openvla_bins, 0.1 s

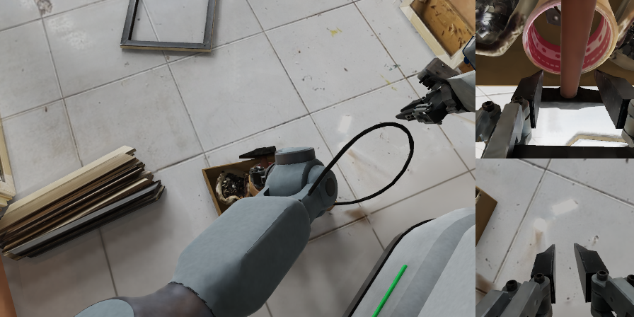R 348 -95 775, -32 9 94, 66 -70 29, 19. L 67 25 835, -9 -6 99, -98 18 -7, 47. Camera 864, 0 -38 -93

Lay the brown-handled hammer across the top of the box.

128 128 128 128 128 128 51 128 127 124 128 128 128 121
